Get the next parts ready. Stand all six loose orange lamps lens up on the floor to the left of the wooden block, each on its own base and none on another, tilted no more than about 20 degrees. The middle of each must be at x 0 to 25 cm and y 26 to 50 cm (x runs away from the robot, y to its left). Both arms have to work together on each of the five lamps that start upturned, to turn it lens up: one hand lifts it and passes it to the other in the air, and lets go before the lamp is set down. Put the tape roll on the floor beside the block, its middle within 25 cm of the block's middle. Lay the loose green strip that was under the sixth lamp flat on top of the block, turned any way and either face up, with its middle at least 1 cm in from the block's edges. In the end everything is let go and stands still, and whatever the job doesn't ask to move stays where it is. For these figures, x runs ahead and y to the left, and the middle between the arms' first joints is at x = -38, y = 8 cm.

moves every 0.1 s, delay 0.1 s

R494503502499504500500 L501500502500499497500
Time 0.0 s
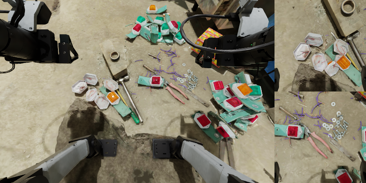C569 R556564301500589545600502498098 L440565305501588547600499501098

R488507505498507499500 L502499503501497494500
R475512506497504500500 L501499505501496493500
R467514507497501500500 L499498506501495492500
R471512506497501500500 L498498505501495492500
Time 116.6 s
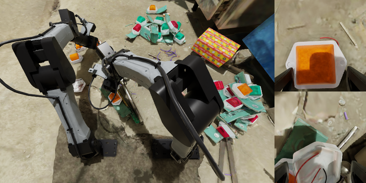C569 R462628310462592508526502597075 L431630383520581555594499467063

R501518500500502497500 L499484492
R502517499500502496500 L499484493
R503515497500502496500 L499484493
R504513497500502496500 L499485495
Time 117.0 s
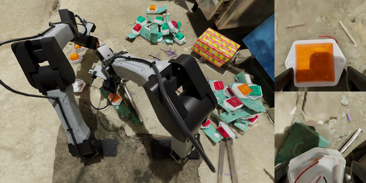C569 R461631311462592508525502597075 L431630383520581555595499467063

R504511497500502496500 L499488495
R505511496500502496500 L499491495
R505510496500502496500 L499491495
R505510496500502496500 L499491495
R505510496500502496500 L499491495
R505510496500502496500 L500491495
R505510496500502496500 L500491495
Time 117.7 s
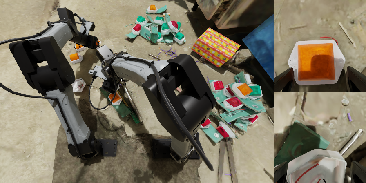C569 R461631311462592508525502597075 L431629382520581556595499468063

R505509497500502496500 L500491495
R504507498500502497500 L500491495
R504505499 L500491495
R504503499 L499491497
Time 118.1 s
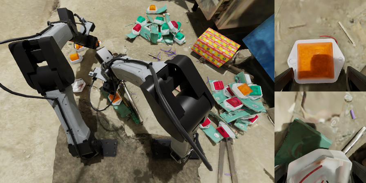C569 R461633310464593509526501597075 L431629382520581555595499468063

R504503499 L500492498
R504502499 L500494497
R504502500 L500493498
R504502499 L500493498
R504502499 L500493498
R504502499 L500493498
R504502499 L500493498
R504502499 L500493498
R504502499 L500493498
R503501499 L500493498
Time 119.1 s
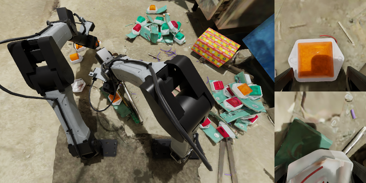C569 R461634310464593509526501596075 L431628382520581555595499468063

R503501499 L500493498
R502501499 L500493498
R502501499 L500493498
R502501499 L500493498
R502501499499500499460 L500493498
R502501499499500499460 L500494498
R501500498499499500460 L500496499
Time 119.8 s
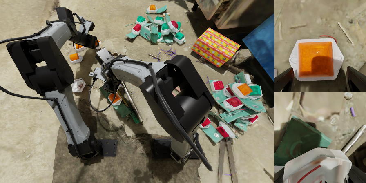C569 R462634310466593510527500596058 L431627382520580556595499468063

R500500499499499500460
R500500499499499500460 L501502499
R500500499499499500460 L501502499
L498501490496498494500
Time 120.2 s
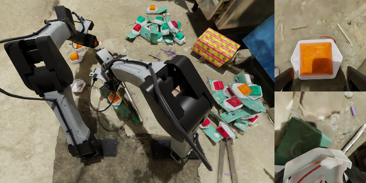C569 R462634310466593509527500596056 L431626381520580556595499468063

L496500481493496488500
R503497493497499498490 L494496474492493484500
R508494489495499496490 L494492471491491483500
R500482491496500501490 L500488471491490481500
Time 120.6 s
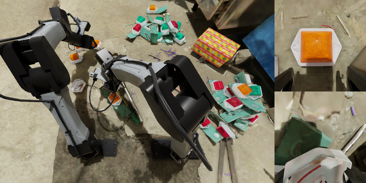C569 R462634310466594509527501596056 L428625376525581553595489471063

R492470495497500506490 L506485472490490480500
R484459498499501514490 L511485470489490479500
R479448502500502521490 L513485469488489478500
R477441506501503526490 L515485467488489477500
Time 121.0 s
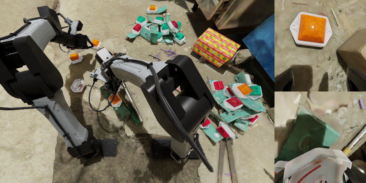C569 R463632307466594504528506596056 L428619368534580550594471482063

R479440510502505530490 L515485467487488477500
R483446511500506531490 L516483467487488477500
R485450509498506531490 L517483468487488476500
R484450510498506533490 L518482467487488476500
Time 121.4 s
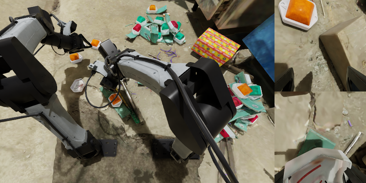C569 R460621308448585505533515593056 L430613358544577547588452496063

R483448511498506534490 L518482468487489476500
R484447513499505535490 L518481468486489476500
R485445516501504536490 L519481469486489476500
R487445518502502536490 L519481468486489475500
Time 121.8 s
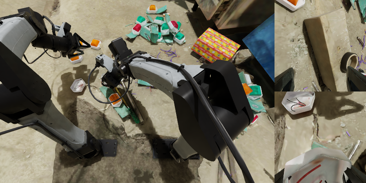C569 R460616311430571505537530588056 L434606349554572545576436511063

R489445518502502536490 L519481468485489475500
R490444520503501536490 L519481469485489476500
R492445520504501535490 L519481471485489476500
R495445521505501533490 L519482471486489476500
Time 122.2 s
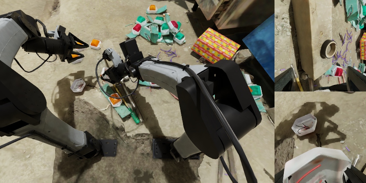C569 R459611316414550509534544583056 L438599340562565544560424526063

R497449522504501532490 L518482473486490476500
R499454521504501529490 L517483474486490477500
R500460519503500527490 L516484478487491479500
R500464513505499521490 L513490483489493484500
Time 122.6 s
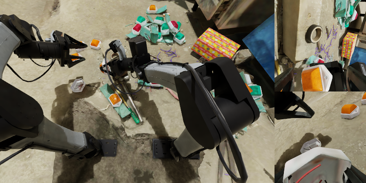C569 R460603323405528513527554580056 L442592332569556545542418538063

R500462512506499520490 L512491485490494485500
R501460511506500520490 L512492486490494485500
R501465510506500518490 L511494487491495486500
R501471507506500515490 L511495489492497488500
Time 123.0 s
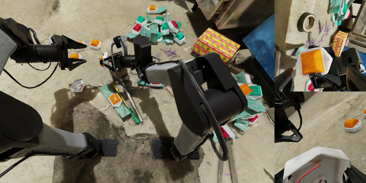C569 R460599327402514515521559578056 L445589327572552546532416545063

R500474504507500512490 L510497492493498490500
R500476502508499510490 L507500494494498492500
R499480500507499507490 L508502495494499493500
R497484498507498506490 L509502496495500494500
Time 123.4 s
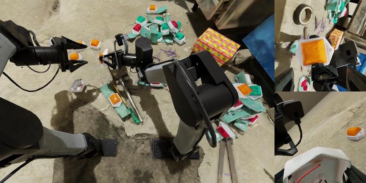C569 R460596329402504517516562577056 L447587324574548546525416549063

R498485498507499505490 L507502497495500495500
R498485498507499504490 L506502498496500496500
R499485498507499504490 L505502499496500496500
R500485499507499504490 L505503499496500496500
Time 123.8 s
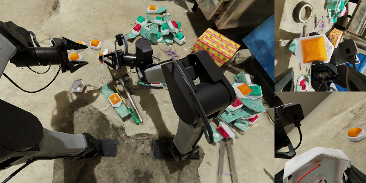C569 R460596330401503517515563576056 L448586324575548546523416549063

R500485499507499504490 L505503499496500496500
R500485499507499503490 L505503499496500496500
R500486498507499503490 L505503499496501496500
R500486498507499503490 L505503500497501497500
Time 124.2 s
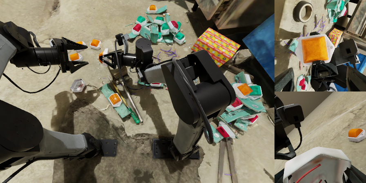C569 R460596330401503517515563576056 L448587324575548546523417550063

R500486498507499503490 L505503500497501497500
R499486498507499503490 L504502500497501497500
R499486498507499503490 L504503500497500497500
R500487499507499503490 L504503500497500497500
R500487499507499503490 L504503500497501497500
R500488499506499503490 L504502500497501497500
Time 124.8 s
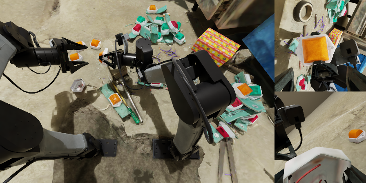C569 R460595330401502517514562577056 L448587323575548546523417550063

R500488499506499502490 L504503500497501497500
R500489499505499502490 L504503500497501497500
R500489499505500502490 L504503500497501497500
R499489499505500502490 L504503500497501497500
R500489499505500502490 L504503500497501497500
R500489500505500502490 L503503500497501497500
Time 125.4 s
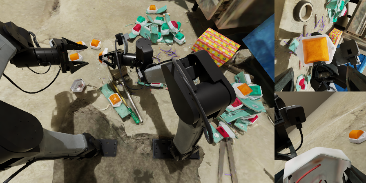C569 R460595329401502516514562578056 L448587323575548546523417550063

R500489500505500502490 L503503501498500497500
R500489500505500502490 L502503502
R500489500505500502490 L501503502
R500489500505500502490 L501504502
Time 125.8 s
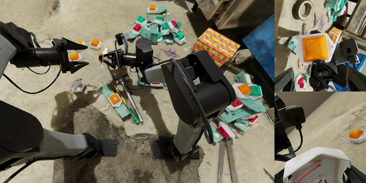C569 R460595329401502516514562578056 L448586323576547545521417551063

R500489500505500502490 L501504502
R500490500505500502490 L501504502
R500492500504500502490 L501504502
R500493500503500501490 L501504502
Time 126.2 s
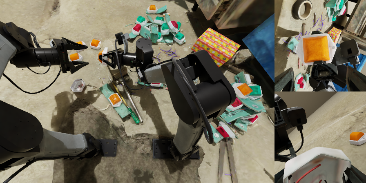C569 R460594329401500516513560579056 L448586323576547545521417551063

R500495500 L501504502
R500496500 L500504502
R500496500 L499504501
R500496500 L499504501
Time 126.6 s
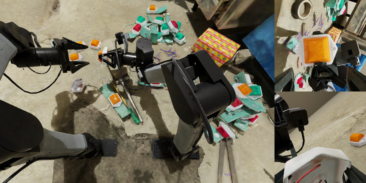C569 R460593329401500516513559580056 L449586323576547545521417551063

R500496500 L499504501
R500496500 L499504501
R500496500 L503505500496502499500
R500496500 L507506498494504498500
R500496500 L512508505493506497500
R500496500 L514506512495507498500
R500496500 L510502511498506500500
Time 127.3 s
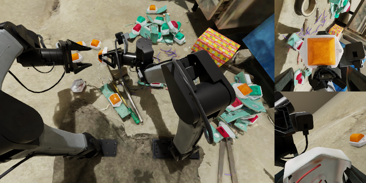C569 R460593329401500516513559580056 L451589324579547539520419556063

R500497500 L508502511499504500500
R500498500 L507501509500503500500
L508502510
L507502511500502500500
